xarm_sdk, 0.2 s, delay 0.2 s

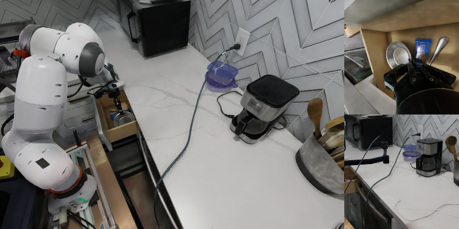R 323 343 -150, -4 -48 -87, 15 86 -48, 3. Camera 229 -419 651, 35 55 -76, 84 -54 0
arm.set_servo_cartesian([323.1, 342.9, -149.9, -151.0, 2.0, 171.3])
arm.set_gripper_position(26)

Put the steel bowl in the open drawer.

arm.set_servo_cartesian([320.4, 339.0, -147.8, -150.6, 1.8, 171.1])
arm.set_gripper_position(0)
